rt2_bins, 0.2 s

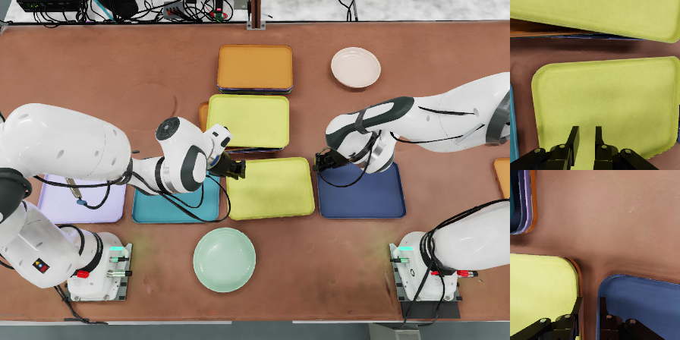R 292 -208 39, -3 41 -91, 5 -91 -41, 21. L 244 69 92, 0 -43 -90, 2 -90 43, 21. Camera -102 10 1043, 36 1 -93, 0 -100 -1

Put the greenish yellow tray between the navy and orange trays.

0 128 129 125 128 129 128 193 128 128 128 128 128 128 193
